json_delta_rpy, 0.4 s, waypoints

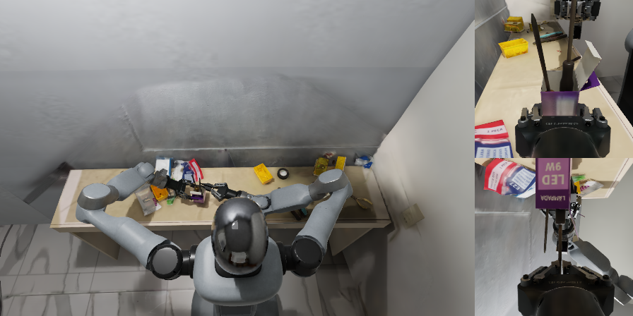R 392 150 201, 34 94 9, -94 34 -1, 6. L 416 184 53, -13 -84 -53, -99 16 0, 58. Camera -190 24 1324, 54 -4 -84, -4 -100 2

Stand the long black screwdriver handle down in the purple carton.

{"right": {"position": {"x": 0.0, "y": 0.9, "z": -20.6}, "rotation": {"roll": 0.3, "pitch": 0.2, "yaw": -0.1}, "grip": 0.19}, "left": {"position": {"x": 0.0, "y": -0.5, "z": 0.3}, "rotation": {"roll": 0.0, "pitch": 0.0, "yaw": -0.1}, "grip": 0.47}}
